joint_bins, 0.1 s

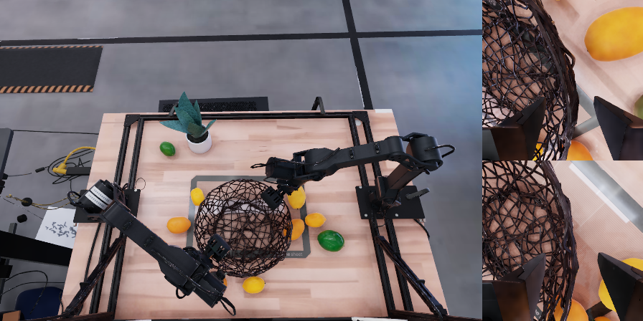R joints -2 96 64 -38 -3 45, 6 -90 104, -4 35 -93, 67 -68 -29, 50. L joints -38 116 92 -64 -16 8, -203 123 101, 21 -21 -96, -67 68 -29, 50. Camera -292 23 1014, 42 0 -91, -1 -100 -1

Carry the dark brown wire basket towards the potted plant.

128 129 128 128 128 129 34 128 129 129 127 128 128 32
